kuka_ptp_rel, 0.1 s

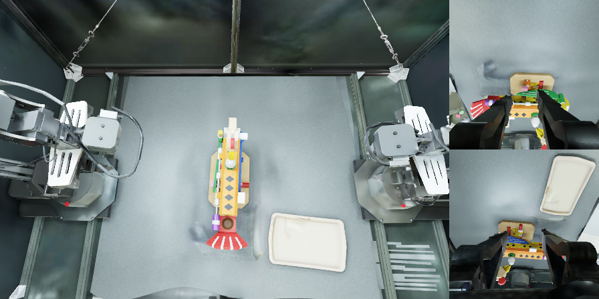R joints -1 -40 18 0 93 -2, -5 -269 324, 1 33 -95, -100 -4 -3, 42. L joints 0 -39 19 0 92 0, 3 272 314, -1 -31 -95, 100 -1 -1, 25. Camera -146 29 828, 32 1 -95, 1 -100 0

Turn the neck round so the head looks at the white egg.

R: PTP_REL {A1 -0.03, A2 -0.04, A3 -0.06, A4 0.07, A5 0.07, A6 0.14}
R: GRIP(43.0)
L: GRIP(26.3)
